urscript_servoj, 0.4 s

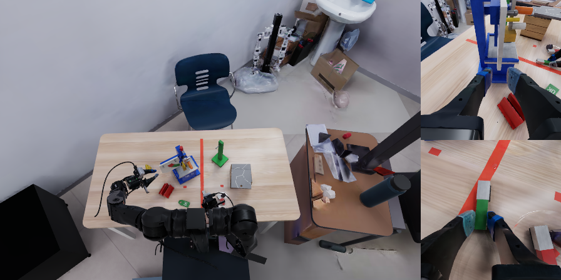R joints -15 9 -36 71 6 -14 1, 220 -20 12, 74 29 -61, 38 -93 2, 14. L joints -44 -57 89 39 -23 -44 -71, 315 238 181, 48 -84 -25, -87 -49 -3, 18. Camera -178 -35 1368, 50 -1 -87, -3 -100 0
servoj([-0.2559, 0.1578, -0.6313, 1.2418, 0.1081, -0.2463, 0.0133]) # right
rq_move(218) # right
servoj([-0.7601, -1.0025, 1.5585, 0.6786, -0.4100, -0.7744, -1.2463]) # left
rq_move(205) # left

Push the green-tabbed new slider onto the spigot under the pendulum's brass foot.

servoj([-0.2737, 0.1731, -0.6326, 1.3078, 0.1003, -0.2541, -0.0352]) # right
rq_move(255) # right
servoj([-0.7211, -1.0212, 1.5582, 0.7183, -0.4517, -0.7518, -1.2480]) # left
rq_move(187) # left
